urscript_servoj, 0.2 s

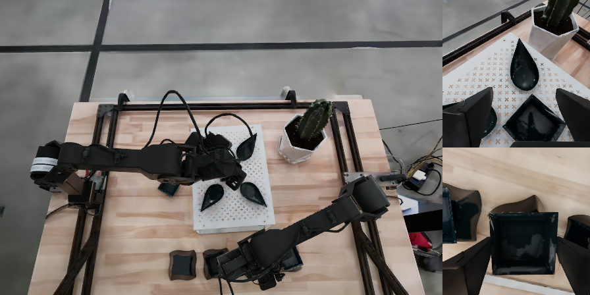R joints 24 125 104 -68 -10 -82, -199 -80 75, -16 -4 -99, -29 96 0, 60. L joints 0 103 92 -41 -30 -38, 75 -8 229, 49 -55 -68, -69 -71 8, 60. Camera -191 22 914, 39 -1 -92, -2 -100 0
servoj([0.4263, 2.1812, 1.8078, -1.1819, -0.1685, -1.4342]) # right
rq_move(62) # right
servoj([-0.0023, 1.8038, 1.5990, -0.7196, -0.5236, -0.6642]) # left
rq_move(63) # left

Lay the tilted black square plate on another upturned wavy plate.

servoj([0.4247, 2.1920, 1.7822, -1.1468, -0.1685, -1.4472]) # right
rq_move(192) # right
rq_move(62) # left
